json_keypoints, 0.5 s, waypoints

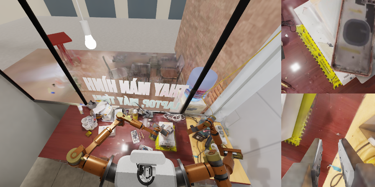R 357 -471 252, 16 6 -99, 34 -94 0, 14. L 371 -181 248, 39 -32 -86, -58 -81 4, 84. Camera -105 32 1312, 67 3 -74, 5 -100 1
{"right": {"points": [337.6, -477.9, 370.7, 350.7, -454.6, 252.5, 362.3, -487.0, 252.4]}, "left": {"points": [323.7, -142.2, 351.2, 340.5, -223.1, 249.8, 401.3, -138.8, 245.9]}}

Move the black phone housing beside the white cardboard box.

{"right": {"points": [337.6, -477.9, 370.7, 350.9, -455.0, 252.5, 362.2, -486.6, 252.4]}, "left": {"points": [374.9, -47.9, 276.3, 393.1, -121.5, 169.7, 416.3, -21.2, 155.1]}}
